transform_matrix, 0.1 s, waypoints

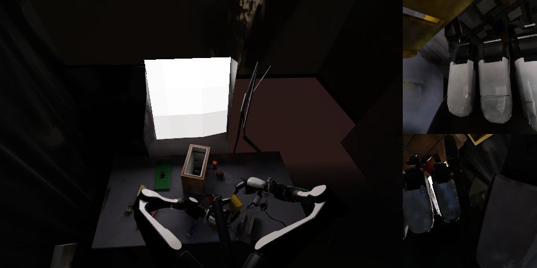R 288 -159 191, -49 72 -49, -83 -56 0, 83, tips 13 124 75, 14 16 83, 19 75 9, 38 72 0, 53 70 -9. L 266 -117 142, 53 -80 -27, -84 -55 -1, 62, tips 26 -117 71, 27 -30 75, 21 -77 4, 37 -74 -6, 52 -73 -17. Camera -126 69 1165, 67 -1 -74, 0 -100 1
right matrix: 0.272 -0.828 -0.490 0.288 -0.406 -0.560 0.722 -0.159 -0.872 0.003 -0.489 0.191; gripper: 0.083; thumb: 0.013 0.124 0.075; index: 0.014 0.016 0.083; middle: 0.019 0.075 0.009; ring: 0.038 0.072 0.000; little: 0.053 0.070 -0.009
left matrix: 0.139 -0.836 0.531 0.266 -0.232 -0.548 -0.803 -0.117 0.963 -0.012 -0.270 0.142; gripper: 0.062; thumb: 0.026 -0.117 0.071; index: 0.027 -0.030 0.075; middle: 0.021 -0.077 0.004; ring: 0.037 -0.074 -0.006; little: 0.052 -0.073 -0.017

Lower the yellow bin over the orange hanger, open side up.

right matrix: 0.274 -0.833 -0.480 0.289 -0.411 -0.553 0.725 -0.160 -0.869 -0.001 -0.494 0.192; gripper: 0.090; thumb: 0.013 0.123 0.075; index: 0.014 0.017 0.083
left matrix: 0.143 -0.839 0.526 0.265 -0.226 -0.545 -0.807 -0.120 0.963 -0.003 -0.268 0.144; gripper: 0.018
